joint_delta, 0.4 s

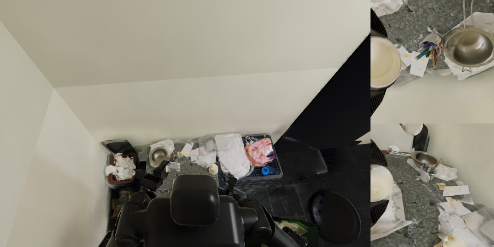R joints 27 -43 25 -113 -79 9 1, 287 -113 149, 61 62 -49, 1 -63 -78, 48. L joints 22 27 -15 -124 115 -3 40, 384 129 208, 66 -40 -64, 65 -13 75, 71. Camera -82 38 1495, 52 -2 -85, -3 -100 1

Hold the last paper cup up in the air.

R576454506422633461352493 L500500500500500500500493
